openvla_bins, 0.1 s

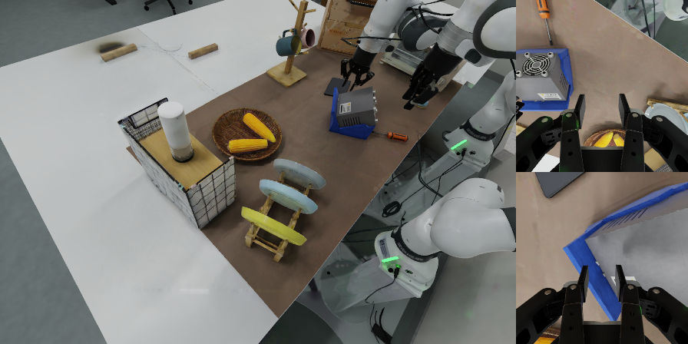R 379 -361 977, -11 52 85, 75 60 -27, 34. L 454 -214 707, -11 53 84, -26 80 -54, 45. Camera 743, 8 -55 -83

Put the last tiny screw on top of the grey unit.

138 115 124 128 128 128 219 128 128 128 128 128 128 131
